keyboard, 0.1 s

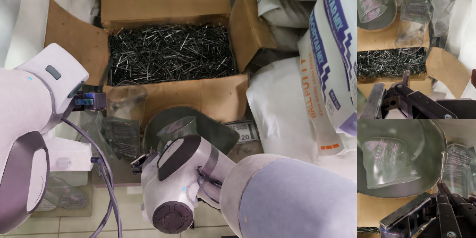R -61 799 215, -17 82 54, -97 -3 -26, 2. L -202 529 252, -1 89 46, -100 0 -3, 88. Camera 1030, 1 93 37, 100 -1 0

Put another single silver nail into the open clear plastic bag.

R> d3 r2 w14 i1 q1 l1 x2
